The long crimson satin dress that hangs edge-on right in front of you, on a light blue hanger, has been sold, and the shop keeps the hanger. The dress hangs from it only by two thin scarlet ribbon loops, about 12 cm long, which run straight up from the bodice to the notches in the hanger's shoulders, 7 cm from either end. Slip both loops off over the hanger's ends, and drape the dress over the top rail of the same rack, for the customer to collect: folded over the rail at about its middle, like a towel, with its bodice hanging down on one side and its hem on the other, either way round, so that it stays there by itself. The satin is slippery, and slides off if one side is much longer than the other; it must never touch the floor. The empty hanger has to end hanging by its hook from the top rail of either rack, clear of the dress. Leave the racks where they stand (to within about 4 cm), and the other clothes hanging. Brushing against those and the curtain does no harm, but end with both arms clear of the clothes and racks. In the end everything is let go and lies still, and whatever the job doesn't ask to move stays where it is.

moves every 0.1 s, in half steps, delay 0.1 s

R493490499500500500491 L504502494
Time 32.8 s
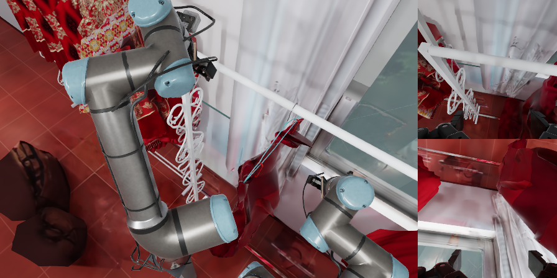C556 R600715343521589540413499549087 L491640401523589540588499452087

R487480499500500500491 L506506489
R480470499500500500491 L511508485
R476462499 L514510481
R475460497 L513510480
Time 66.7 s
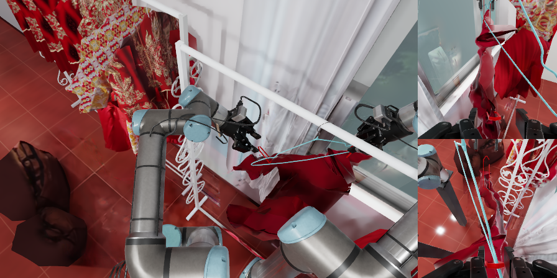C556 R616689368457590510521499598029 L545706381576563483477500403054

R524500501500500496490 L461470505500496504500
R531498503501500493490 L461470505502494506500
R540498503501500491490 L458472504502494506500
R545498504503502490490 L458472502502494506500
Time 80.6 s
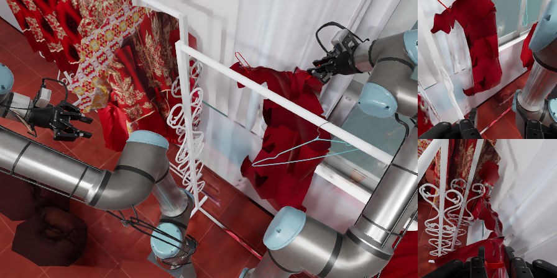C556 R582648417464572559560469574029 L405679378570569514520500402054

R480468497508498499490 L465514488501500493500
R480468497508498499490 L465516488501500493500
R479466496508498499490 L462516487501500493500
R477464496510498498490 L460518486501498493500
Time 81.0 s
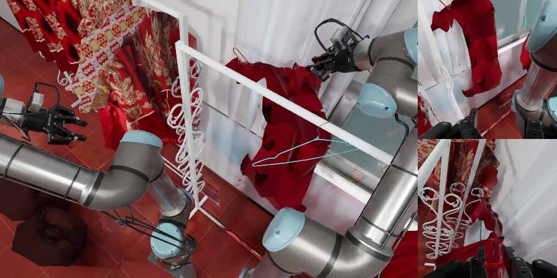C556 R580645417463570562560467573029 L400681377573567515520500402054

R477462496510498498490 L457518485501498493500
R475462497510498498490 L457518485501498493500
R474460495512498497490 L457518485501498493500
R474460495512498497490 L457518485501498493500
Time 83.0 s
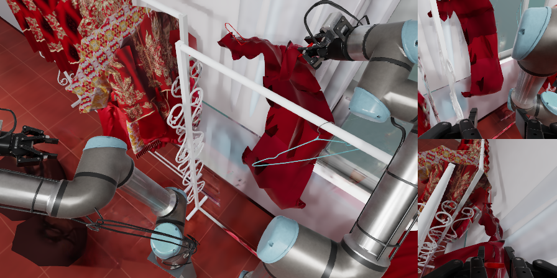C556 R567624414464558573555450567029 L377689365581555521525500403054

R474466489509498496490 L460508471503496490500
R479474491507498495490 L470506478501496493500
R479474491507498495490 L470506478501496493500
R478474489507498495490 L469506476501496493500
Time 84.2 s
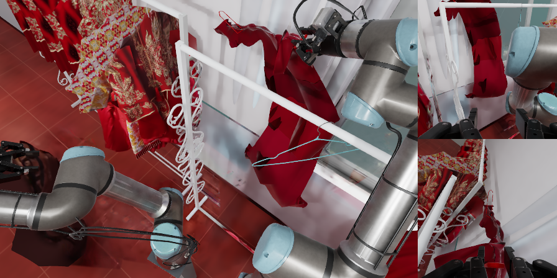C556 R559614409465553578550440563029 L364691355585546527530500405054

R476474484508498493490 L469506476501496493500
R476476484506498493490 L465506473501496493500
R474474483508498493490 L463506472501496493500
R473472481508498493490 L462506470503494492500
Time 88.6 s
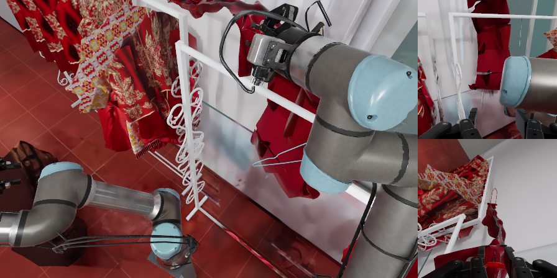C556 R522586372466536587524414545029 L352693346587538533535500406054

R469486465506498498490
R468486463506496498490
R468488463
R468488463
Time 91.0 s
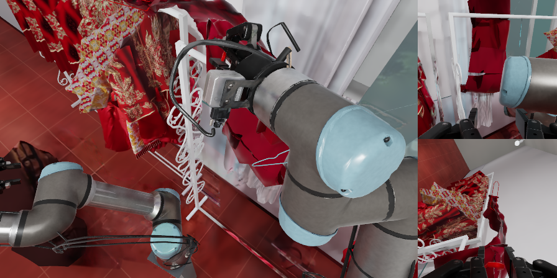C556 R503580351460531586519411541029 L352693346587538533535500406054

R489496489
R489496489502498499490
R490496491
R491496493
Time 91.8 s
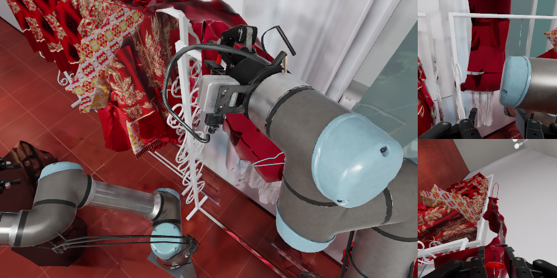C556 R501579349459530586519410540029 L352693346587538533535500406054

R493498494
R491500495
R491500495500498500490
R491500495
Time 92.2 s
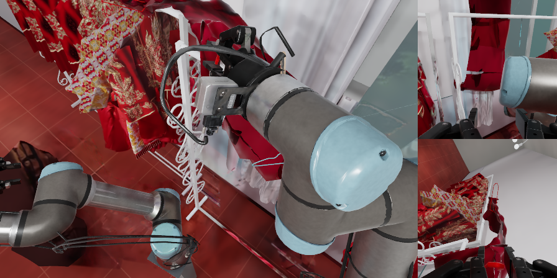C556 R500578348459530586519410540030 L352693346587538533535500406054

R494498496
R493498494
R494498496
R495500498
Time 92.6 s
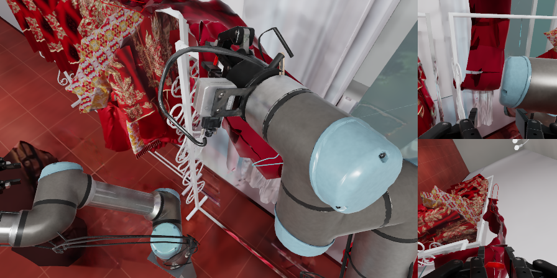C556 R500578348459529586519410540030 L352693346587538533535500406054

hold
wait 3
R496500501
R496500500
R494500500503498501490
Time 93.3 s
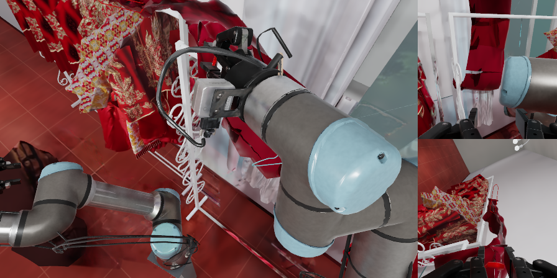C556 R499578347459530586518410540030 L352693346587538533535500406054

R494500500
R492500501
R493500499
R492498497
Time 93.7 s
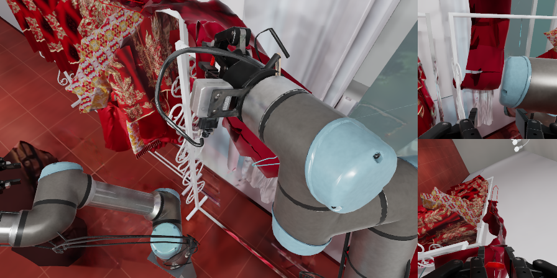C556 R498578348458529586519410539030 L352693346587538533535500406054

R492498497
R492498497
R493500499502498499490
R493500499
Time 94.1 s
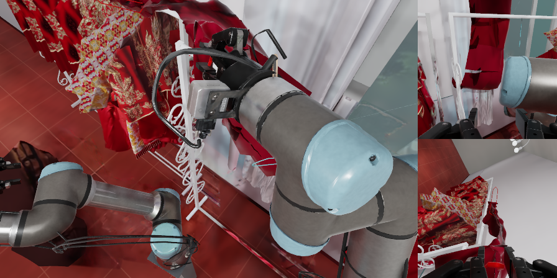C556 R497578347458529586519410539030 L352693346587538533535500406054

R493498499
R491500499
R493498499
R491500499502498499490
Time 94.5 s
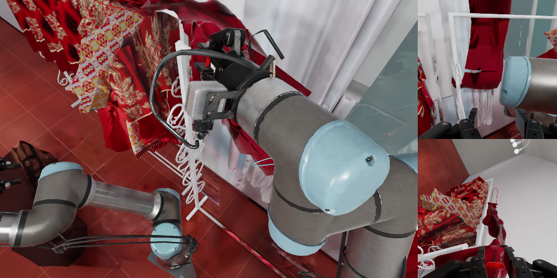C556 R496578347457528586518410539030 L352693346587538533535500406054

R491498499
R491498499
R491500499
R492500501503498501490
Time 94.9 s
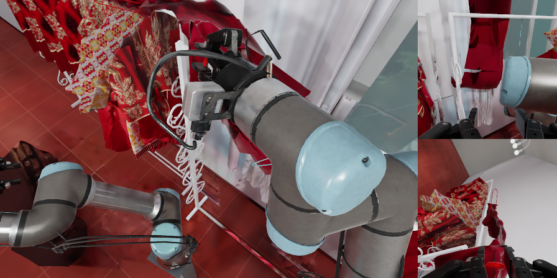C556 R495578347457528586518409538030 L352693346587538533535500406054

R493500499
R494500500
R492498497
R492498497
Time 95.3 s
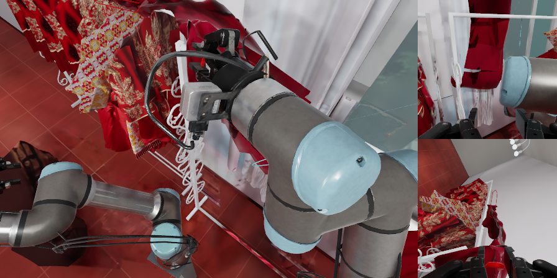C556 R494579347456527586518409538030 L352693346587538533535500406054

R492498497502500499490
R493500499
R492500501504498499490
R493500499
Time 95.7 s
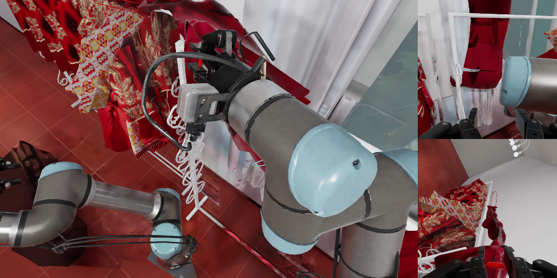C556 R493578347456527586518409538030 L352693346587538533535500406054

R492500501
R493498499
R492498497
R493498499
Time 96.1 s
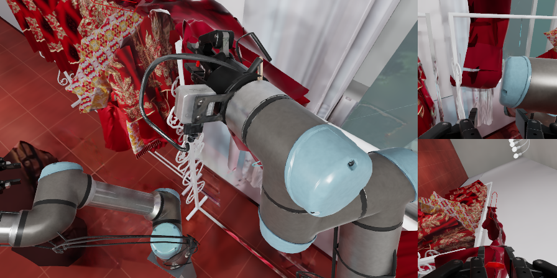C556 R492578347455526586517409537030 L352693346587538533535500406054

R493500499
R493498499503498501490
R493498499
R491498499
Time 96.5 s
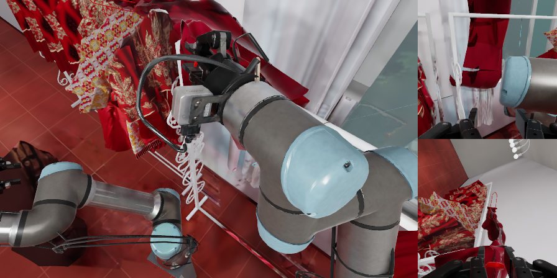C556 R491578347455526586517408537030 L352693346587538533535500406054

R493498499
R492498497
R493500499
R492500501502498499490
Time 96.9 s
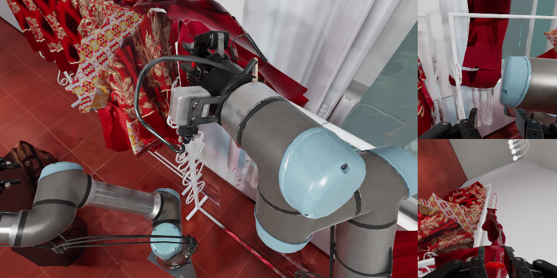C556 R490578347454525585517408536030 L352693346587538533535500406054

R492500501
R492500501
R491500499
R491500499
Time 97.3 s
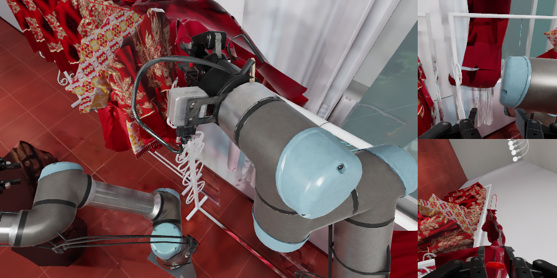C556 R489578347454525585517408536030 L352693346587538533535500406054

R491500499503498501490
R493500499
R493500499
R493500499
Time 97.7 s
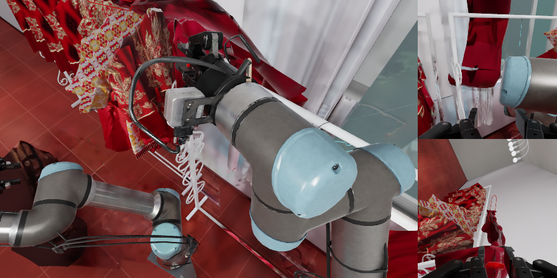C556 R488578347454524585516408535030 L352693346587538533535500406054

R493498499
R493498499502500499490
R493498499
R493500499
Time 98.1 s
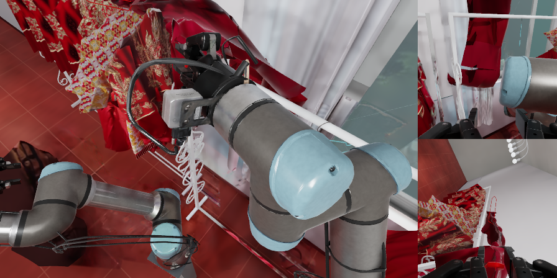C556 R487579347453524585517408535030 L352693346587538533535500406054

R493498499504498499490
R493500499
R493500499
R493500499
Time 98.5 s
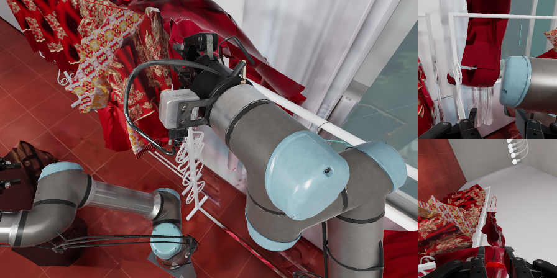C556 R486579347453523585516407534029 L352693346587538533535500406054

R492498497
R493498499
R493500499
R493500499503498501490
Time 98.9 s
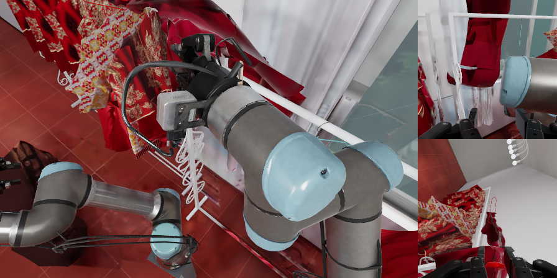C556 R485579346453523585516407534029 L352693346587538533535500406054

R493500499
R493500499
R492500497
R492498497
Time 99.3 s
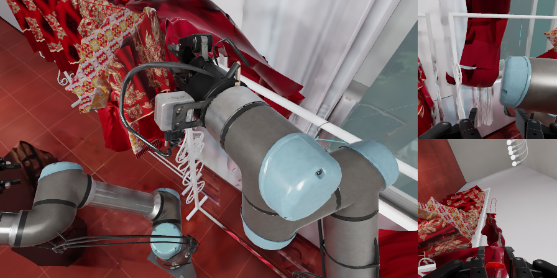C556 R484579347452522585516407533029 L352693346587538533535500406054

R492498497
R493498499502498499490
R493500499
R493498499
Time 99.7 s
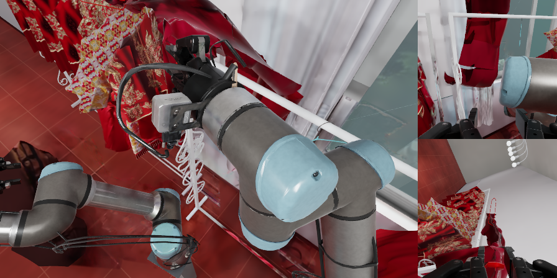C556 R483579346452522585516407533029 L352693346587538533535500406054

R493500499504498500490
R491500499
R491500499
R493498499
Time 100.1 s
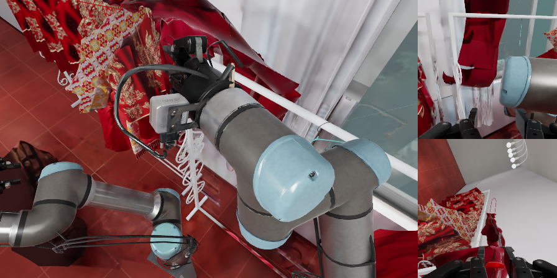C556 R482579346451521585515407532029 L352693346587538533535500406054

R494498496
R495500498
R493500499
R491502499502498499490
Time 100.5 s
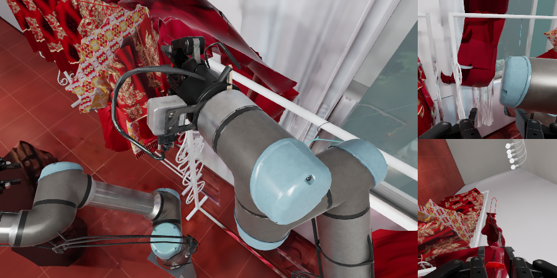C556 R482579346451520585515406532029 L352693346587538533535500406054

R491500499
R491500499
R491500499
R493500499
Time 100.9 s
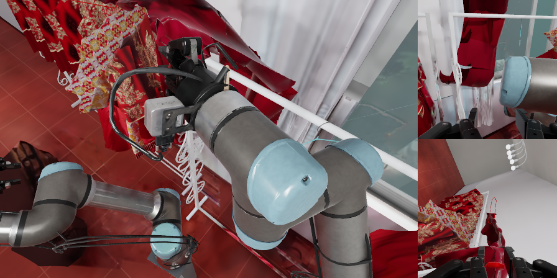C556 R480579346450520584515406531029 L352693346587538533535500406054

R494500500
R493500499502498499490
R493500499
R493498499
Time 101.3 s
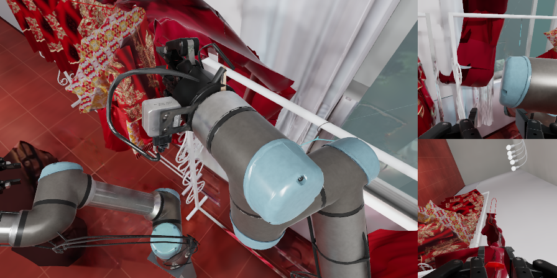C556 R480579346450520584515406531029 L352693346587538533535500406054

R491500499504498500490
R491500499
R491500499
R493500499
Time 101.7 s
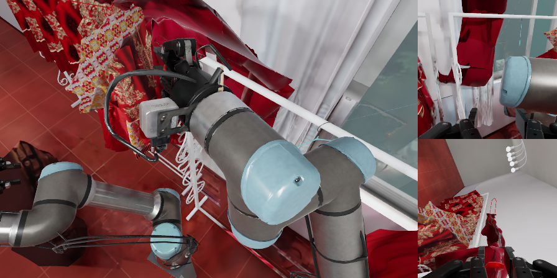C556 R478579346450519584515406530029 L352693346587538533535500406054

R494498496
R494498496
R493500499
R493500499502498499490
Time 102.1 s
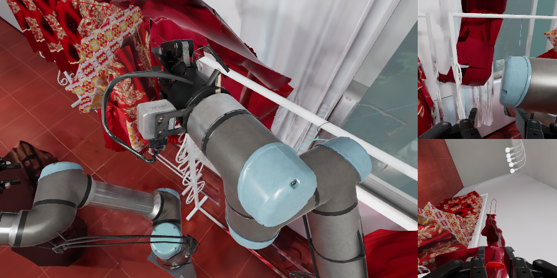C556 R477579345449519584515406530029 L352693346587538533535500406054

R493500499
R493500499
R491500499
R491500499
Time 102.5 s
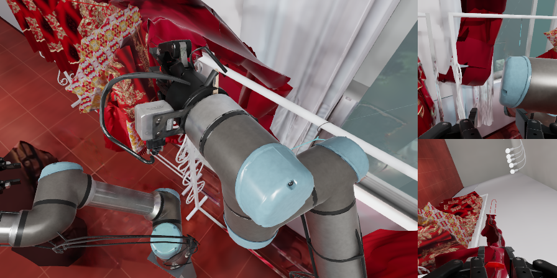C556 R477579345449518584514405529030 L352693346587538533535500406054

R491500499502498499490
R493500499
R493498499
R493498499504498500490
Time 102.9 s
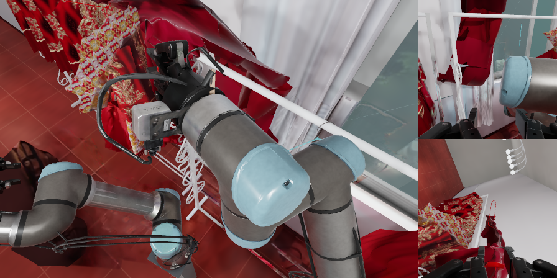C556 R476579345449518584514405529030 L352693346587538533535500406054

R493500499
R493500499
R494500496
R494500496
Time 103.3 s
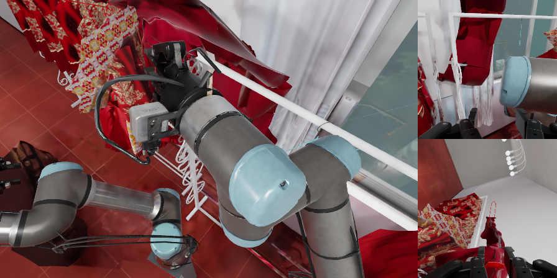C556 R474580345448517584514405528030 L352693346587538533535500406054

R494500496
R494500496
R494500496
R492502497502500499490
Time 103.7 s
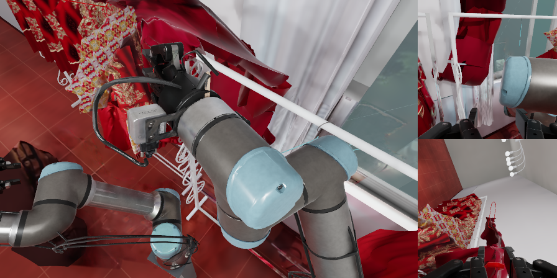C556 R474580345448517584514405528030 L352693346587538533535500406054

R493502499
R493502499504498499490
R493502499
R493502499
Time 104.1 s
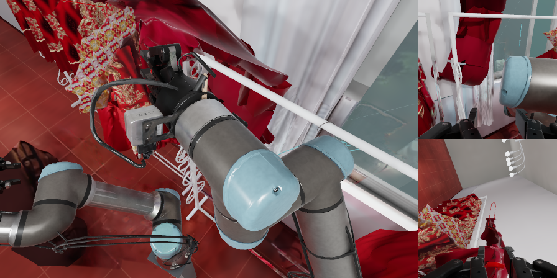C556 R473580345448516584513405527030 L352693346587538533535500406054

R492502497
R493500494
R493500494
R494500496
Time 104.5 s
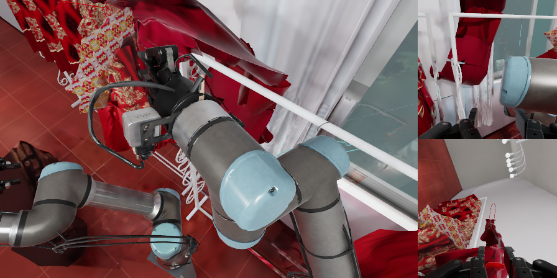C556 R472580345447516583513405527030 L352693346587538533535500406054

R494500496503500501490
R493502499
R493502499503498501490
R492502497
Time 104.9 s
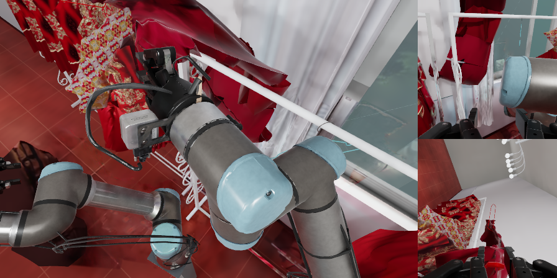C556 R471581344447516584513404526030 L352693346587538533535500406054

R494502496
R493500494504498499490
R493500494
R494500496
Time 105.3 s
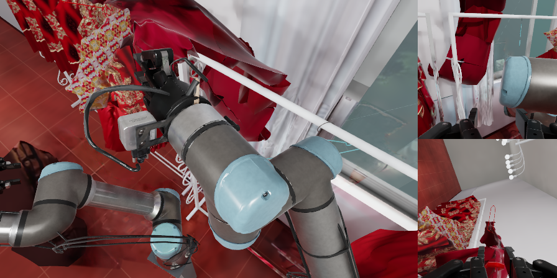C556 R470581344447515583513404526030 L352693346587538533535500406054

R494500496
R494500496
R494500496
R492502497
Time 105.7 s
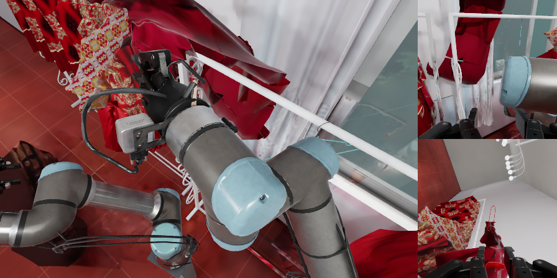C556 R469581344447514583513404525030 L352693346587538533535500406054

R493502499503498501490
R493502499
R493502499
R494500496
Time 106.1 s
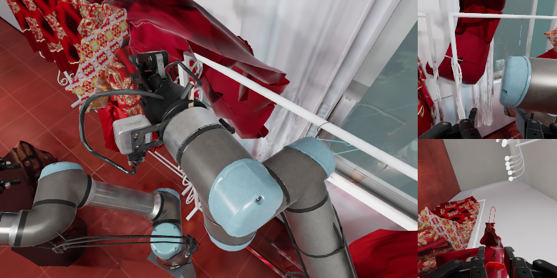C556 R468582344446514583513404524030 L352693346587538533535500406054

R493500494
R493500494504500499490
R494500496
R492502497
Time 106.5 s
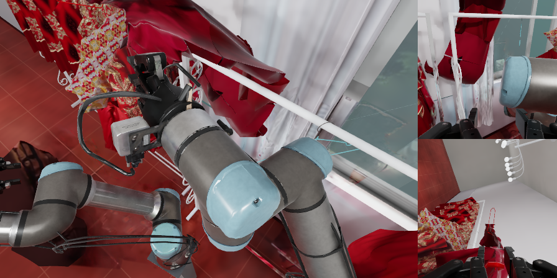C556 R467582343446513583513404524030 L352693346587538533535500406054

R493502499
R493502499
R493502499502498499490
R493502499
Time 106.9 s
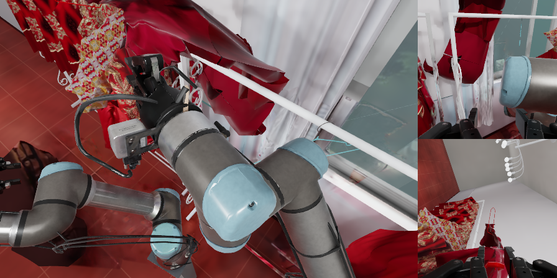C556 R466582343446513583512403523030 L352693346587538533535500406054

R493502499
R492502497
R492502497503498501490
R492502497
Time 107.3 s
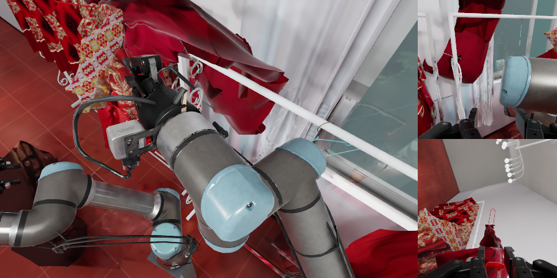C556 R465582343446513583512403523030 L352693346587538533535500406054

R492502497
R492502497
R494500496504498499490
R492502497
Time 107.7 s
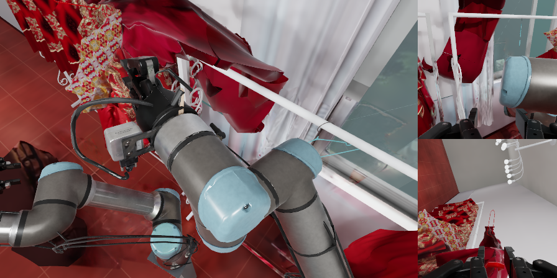C556 R464583342445512583512403522030 L352693346587538533535500406054

R493502499
R495502498
R495502498
R495504498
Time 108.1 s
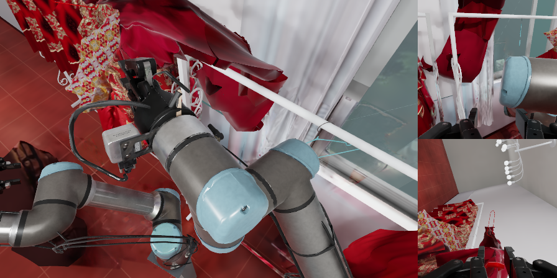C556 R463583342445511583511403521030 L352693346587538533535500406054

R495504498
R492504497
R492504497502500499490
R492504497
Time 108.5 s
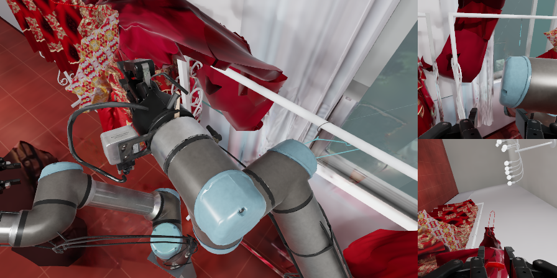C556 R463583342445511583511403521030 L352693346587538533535500406054

R493504499
R493504499504498499490
R495506498
R495506498
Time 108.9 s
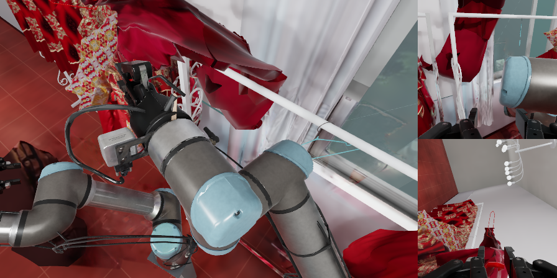C556 R462584342445511583511403520030 L352693346587538533535500406054

R494504496
R496502495
R496502495
R496502495503500501490
